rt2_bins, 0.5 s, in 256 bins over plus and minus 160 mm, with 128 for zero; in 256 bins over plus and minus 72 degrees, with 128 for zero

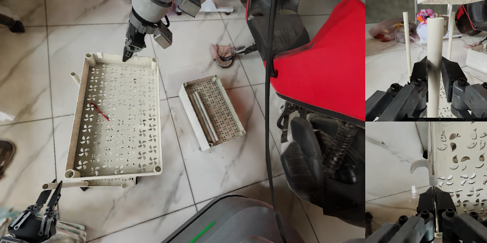R 568 -97 356, 14 37 -92, -86 51 8, 3. L 374 210 264, 65 -76 0, -76 -65 1, 14. Camera 255 19 772, 16 -34 -93, -56 -80 19

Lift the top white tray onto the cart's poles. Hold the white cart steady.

0 133 160 126 124 121 121 255 128 128 128 128 128 128 255
